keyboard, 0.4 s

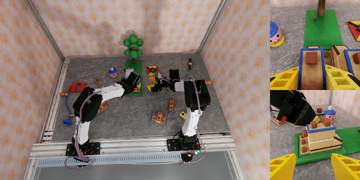R 104 864 582, -95 25 18, 19 1 98, 56. L -37 862 609, -3 62 79, 100 1 3, 31. Camera 956, 0 85 52, 100 0 0

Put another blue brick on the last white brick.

L> a5 f32 s8 k6 e1 j2 x31
